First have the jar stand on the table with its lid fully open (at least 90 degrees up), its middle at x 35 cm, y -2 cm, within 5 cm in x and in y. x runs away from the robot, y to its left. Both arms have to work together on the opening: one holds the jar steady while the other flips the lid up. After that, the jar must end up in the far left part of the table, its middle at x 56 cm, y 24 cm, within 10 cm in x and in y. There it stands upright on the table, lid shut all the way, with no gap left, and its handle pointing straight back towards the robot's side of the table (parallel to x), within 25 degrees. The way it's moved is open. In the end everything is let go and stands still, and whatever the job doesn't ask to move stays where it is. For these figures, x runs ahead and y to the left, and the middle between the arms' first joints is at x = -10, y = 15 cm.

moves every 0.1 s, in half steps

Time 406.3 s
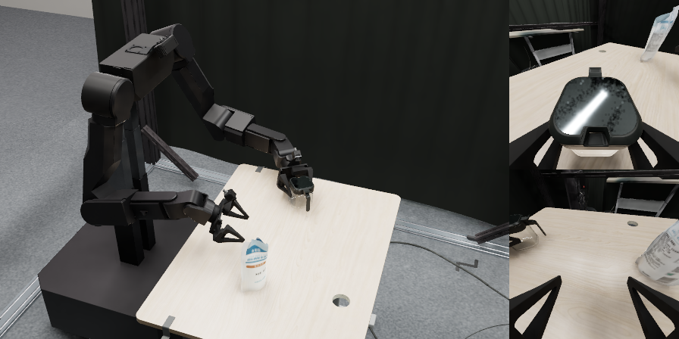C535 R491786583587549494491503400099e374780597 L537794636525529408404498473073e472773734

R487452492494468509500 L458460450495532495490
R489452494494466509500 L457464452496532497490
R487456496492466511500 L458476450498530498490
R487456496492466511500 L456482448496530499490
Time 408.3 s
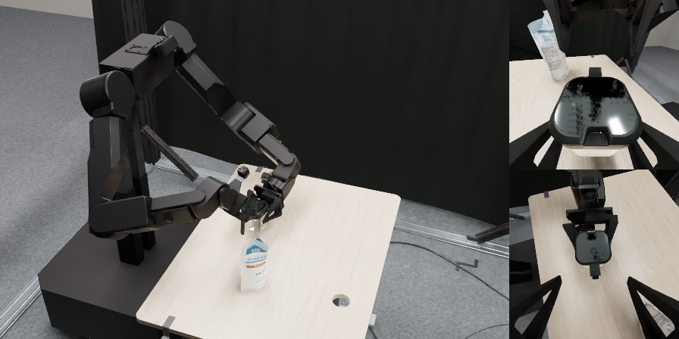C535 R489774591540577549577501436099e397750552 L497791601445527421418499557073e495752701

R505498497498492502500e514472480 L494494489500508498490
R501502492495492503500 L494492487498506500490
R503500494495496503500 L493492485
L496494489
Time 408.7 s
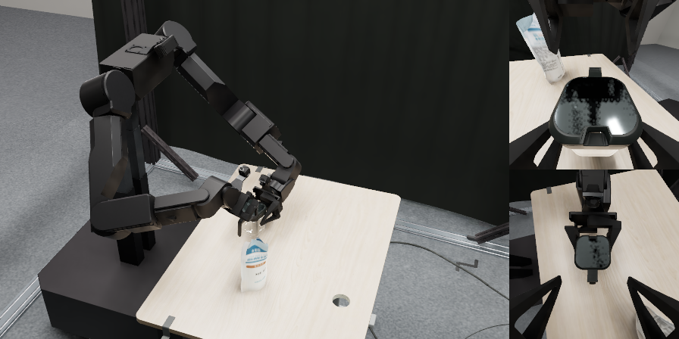C535 R489774591537579549579500439099e399747550 L495791600442528423420499560073e497749698

L501490494e508486491
L505490497e509486495
L508496503
L513492504
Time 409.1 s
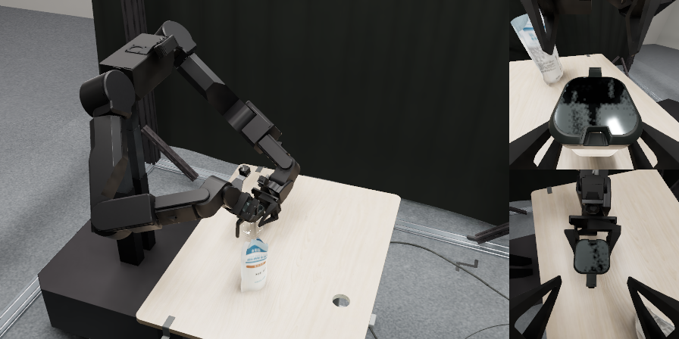C535 R489774591537579549580500439099e399747550 L494791599442528424420499560073e497748697

L511492504
L512492502
L510492502
L508496503
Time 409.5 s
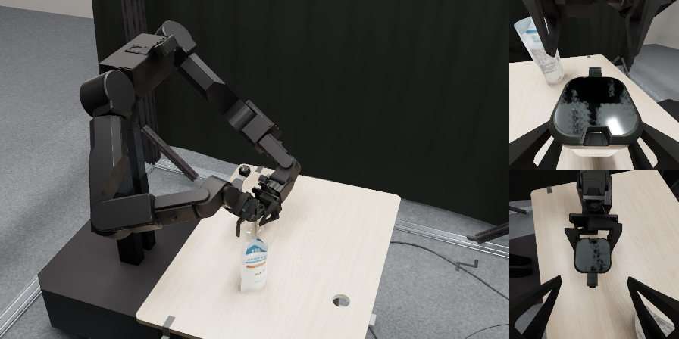C535 R489774591537579549580500439099e399747550 L495791598442527423420500560073e497748697

L506498503
L504500503
hold
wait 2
R502510502 L500504500
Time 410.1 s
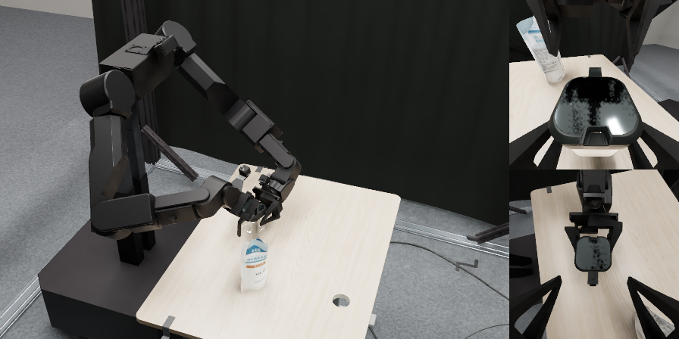C535 R489774591537579548579500439099e399747550 L495790599442527423420499560073e498748697

R503520505500500502500 L500508500
R508542512497500504500 L500520502
R508558522495498505500 L498530502
R516556539e525526522 L496536501e502486478
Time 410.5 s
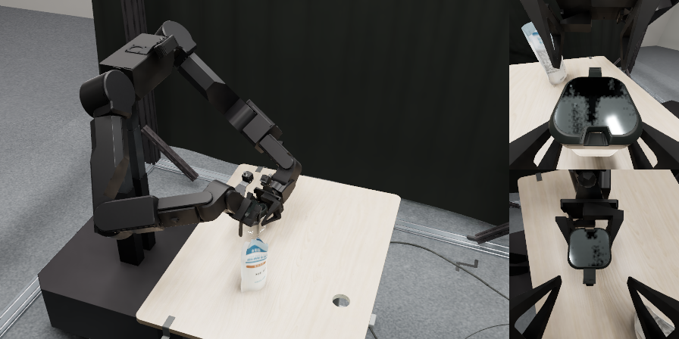C535 R491781590536582545579499439099e401749551 L496792599443525422419501559073e498747696

R515546543501498504500 L494534499e500488476
R509530530 L492524499504504499490
R513516531 L491514494
R515512529 L488508490
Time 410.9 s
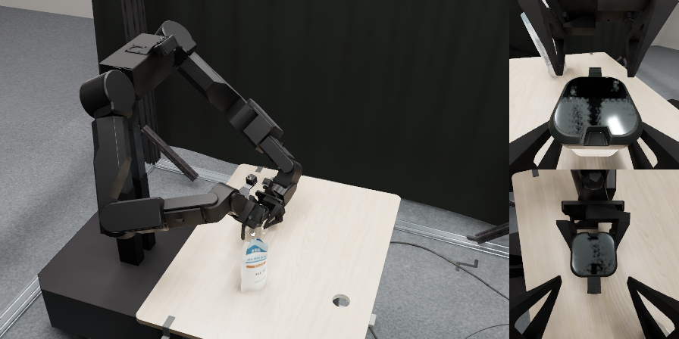C535 R493786595534583545579500439099e404751554 L498795601443526422419499559073e499746695

R515510533 L484508487
R515504529 L482506485
R514504523 L482506485
R511502518 L482504487
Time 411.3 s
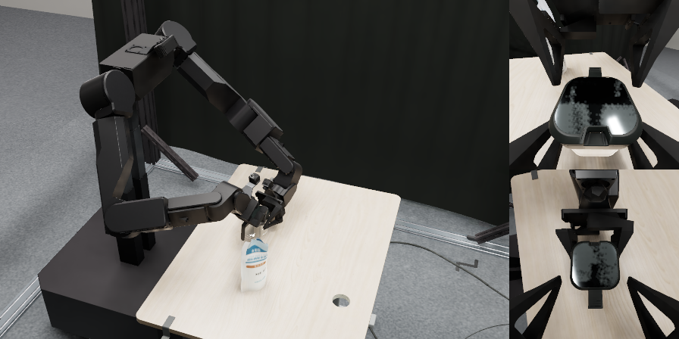C535 R495787598534583545579500439099e406753556 L498796600443526422419500559073e499746695

R509502518 L482504487
R511504520 L482506489
R514504523 L482504487
R511502520 L483504491
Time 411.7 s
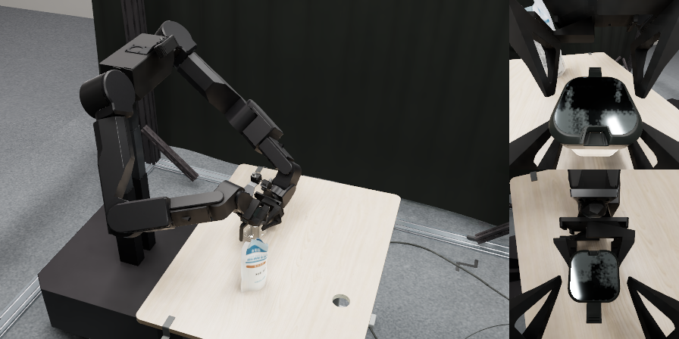C535 R497787600534583545579501439099e408754557 L496796599442526423420500560073e498745694

R506500513 L490504496
R505500509 L498504502
R504500511 L498504502
R504500511 L500504502
R502500511 L500504502
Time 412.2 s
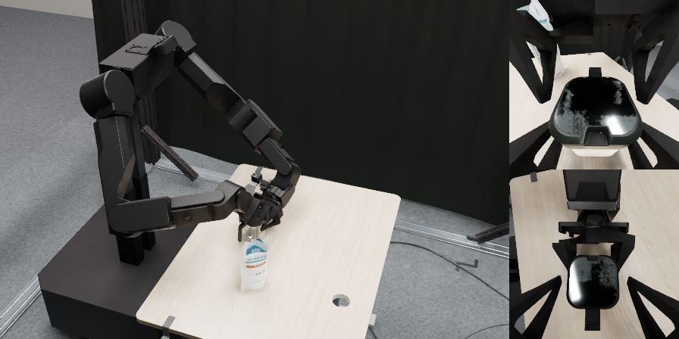C535 R497787600534582545579501439099e408754557 L496796599442526423420500560073e498745693

R503500509 L500504502
R501500504
L500504502
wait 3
R500500502500500500495
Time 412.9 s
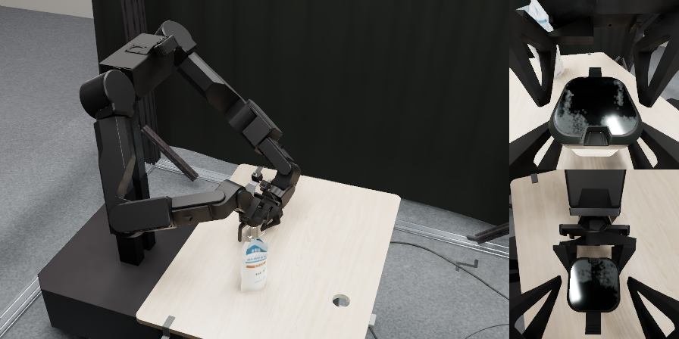C535 R497787601534582545580501439098e409755557 L496796599442526423420500560073e498745693

R500500500500500500495
R500500500500500500495
R500500500500500500495
R500500500500500500495
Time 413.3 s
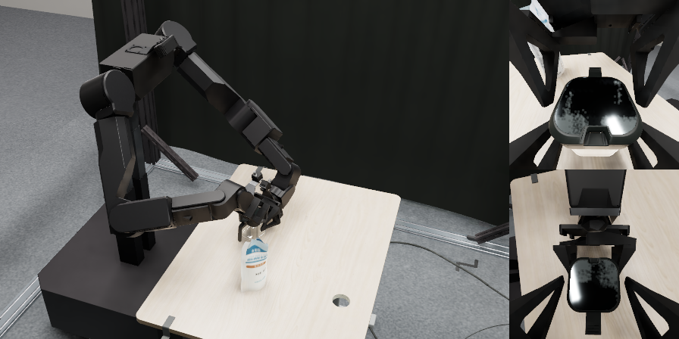C535 R497787601534582545580501439091e409755557 L496796599442526423420500560073e498745693

R500500500500500500495
R500500500500500500495
R500500500500500500495
R500500500500500500495
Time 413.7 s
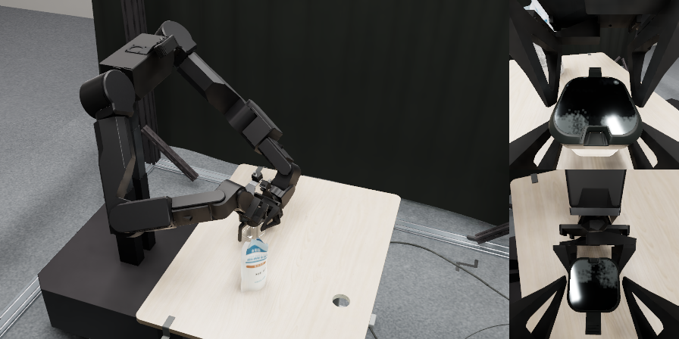C535 R497787601534582545580501439084e409755557 L496796599442526423420500560073e498745693

R500500500500500500495
R500500500500500500495
R500500500500500500495
R500500500500500500495
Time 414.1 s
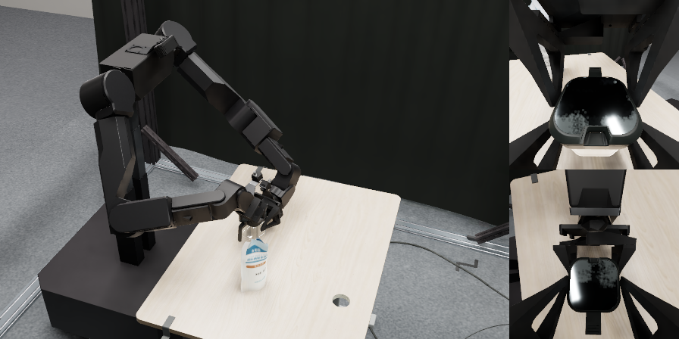C535 R497787601534582545580501439076e409755558 L496796599442526423420500560073e498745693

R500500500500500500495
R500500500500500500495
R500500500500500500495
R500500500500500500495
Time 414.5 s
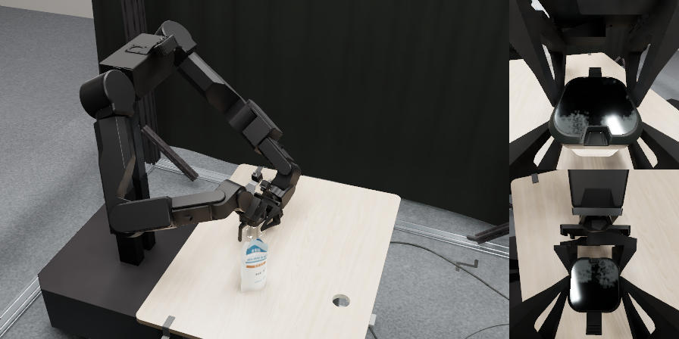C535 R497787601534582546580500440073e409755558 L496796599442525423420500560073e498745693

R500500498500500500495
R502492500505500497509
R504484503510502491500
R500476498517502487500
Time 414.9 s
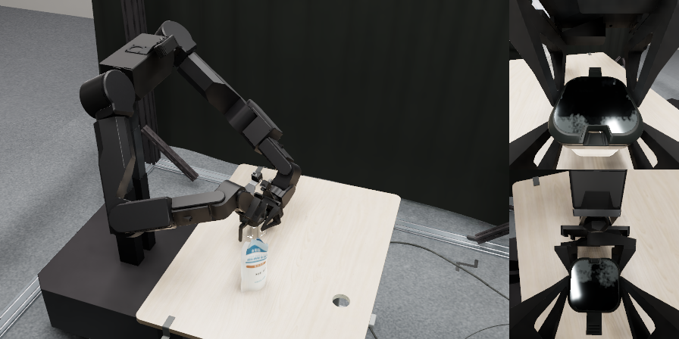C535 R498787601535581547580500440073e408755558 L496796599442526423420500560073e498745693

R499464496523500482500
R492460488526500480500
R489462484528502480500
R484466477528502480500
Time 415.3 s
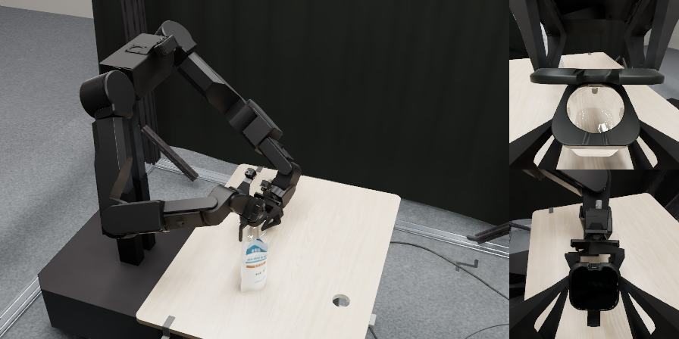C535 R497780601545566560580500440073e403756557 L496796599442526423420500560073e498745693

R480470472528502480500
R477476468528502480500
R476482463528502480500
R476490463525502482500
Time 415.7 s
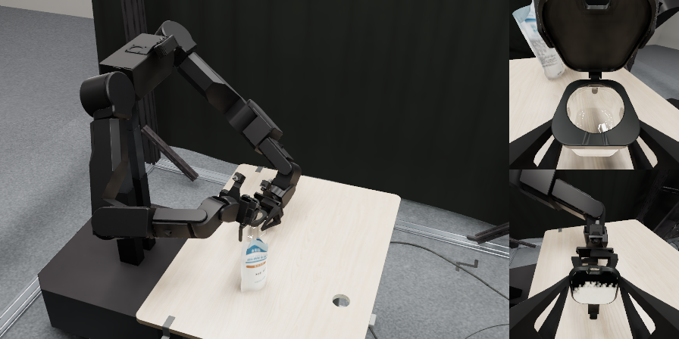C535 R494774597554542573580499441074e396758558 L496796599442526423420500560073e498745693

R477498466523504486500
R482504473515504493500
R487508480513504494500
R489510482513502494500
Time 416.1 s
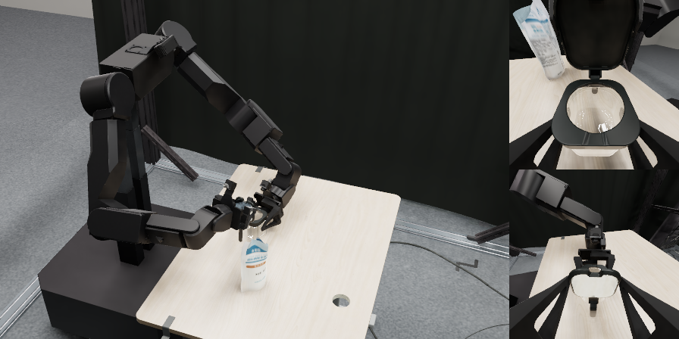C535 R491772593557530576580498440074e392760560 L496796599442526423420500560073e498745693

R487510482513502494500e486502502
R489510482511504498500e485494495
R485512483508502499500
R483514479509502497500
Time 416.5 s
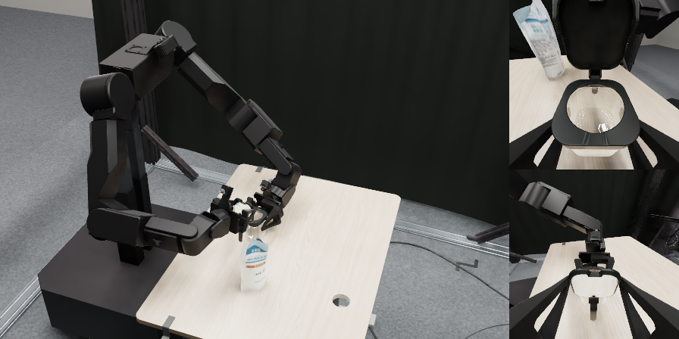C535 R490772591558521578580499440074e391761561 L496796599442526423420500560073e498745693

R485514479507502497500
R492512488506504501500e489494494
R497510493e490488488
R493512495
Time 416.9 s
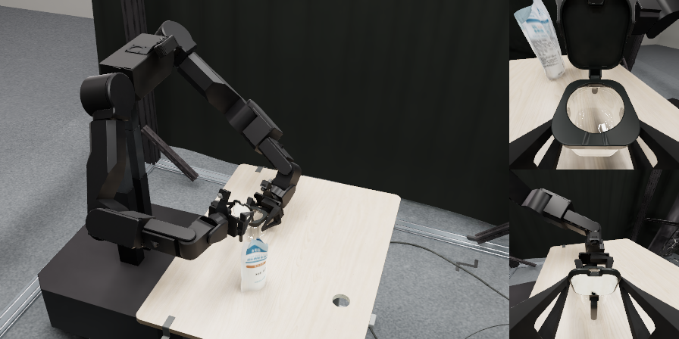C535 R489773590560516578579500439073e391761562 L496796599442526422420500560073e498745693

R491508492
R493508493
R493506495
R494506497
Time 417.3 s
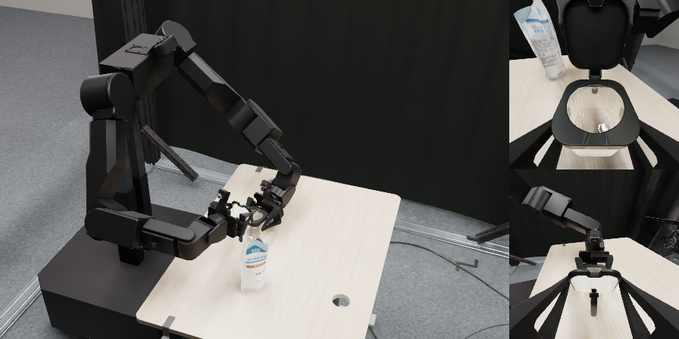C535 R489773589560518578580500439073e390761561 L496796599442526422420500560073e498745693

R496504499
hold
hold
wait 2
R498502500500500500526 L500500500500500500527
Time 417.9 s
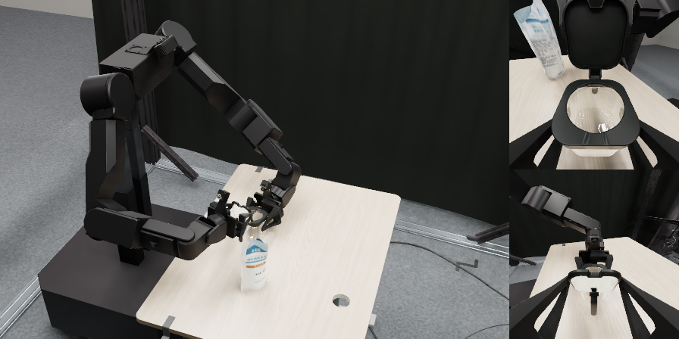C535 R488774589560518578579500439078e390760561 L496796599442526423420500560074e498745693

R498502502500500500526 L500500500500500500527
R502498500500500500517 L500500500500500500525
R504492499 L500500498500500500506
R504492499
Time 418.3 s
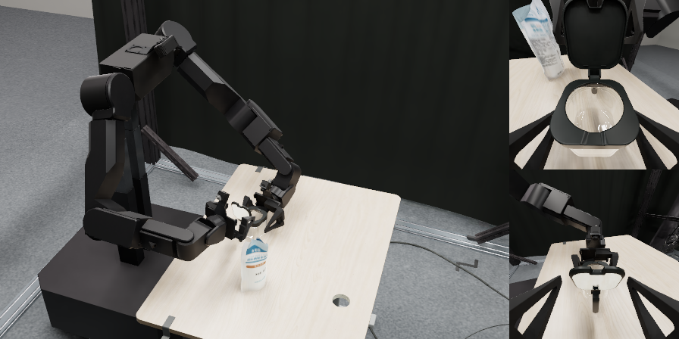C535 R488775590560519578579501439099e389760561 L496796599442526423420500560099e498745693

R504492499
R504494499
R497492493498500500500 L510496510
R492492488496500501500 L518494523
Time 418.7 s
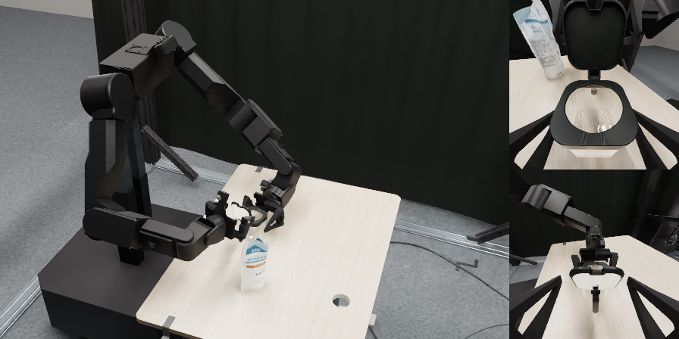C535 R487774589560519578579501439099e388759560 L496796599442525423420499560099e498745694

R482492485491500505500 L535496547
R477490490491498507500e476456461 L552498564
R480494497491496505500e482460464 L549500555503496494500
R477502506491496507500 L539492545503494494500
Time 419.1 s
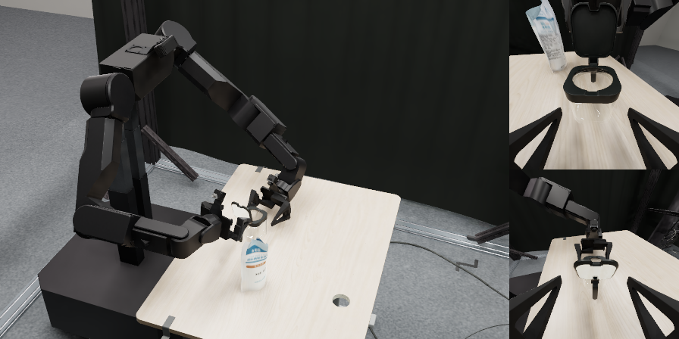C535 R485773585560526576579500438099e385753554 L502796608442527423420499559099e501744700

R485498516493498505500 L521482534
R479500525493496505500 L523478534496494499500
R479504517495498505500 L520492536500494500500
R483502513497496504500 L515496533498494500500
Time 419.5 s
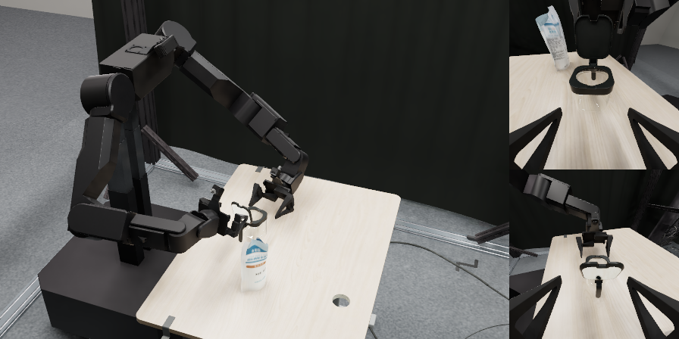C535 R482772587559531575579500438099e383751553 L505794613445527421418499558099e502745707

R486504512497496504500 L512496524
R488502510 L509490520498496500500
R488500510496498501500 L513492520
R488504512 L514492525498496500500
